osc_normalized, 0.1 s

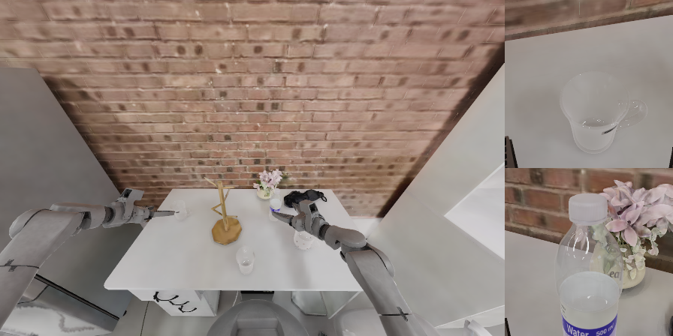R 548 -140 147, 80 41 -43, 45 -89 -2, 119. L 539 477 155, 68 -19 -71, -27 -96 0, 116. Base. Camera 51 26 721, 84 -1 -54, -1 -100 0

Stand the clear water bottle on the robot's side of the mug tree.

[0.119, 0.068, -0.056, -0.013, 0.001, -0.031, -0.98, 0.000, 0.000, 0.000, 0.000, 0.000, 0.000, -0.96, 0.000, 0.000, 0.000]
